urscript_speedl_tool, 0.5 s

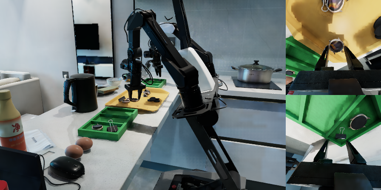R 128 312 1643, 16 99 5, -31 0 95, 50. L -44 336 1073, -5 99 11, 87 -1 48, 44. Camera 389, 0 28 96, 100 0 0

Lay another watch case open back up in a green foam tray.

speedl(in_tool([0.089, -0.092, -0.019, 0.03, 0.13, -0.12]), a=5) # right
rq_move(132) # right
speedl(in_tool([-0.027, -0.049, -0.015, 0.01, 0.01, 0.05]), a=5) # left
rq_move(170) # left
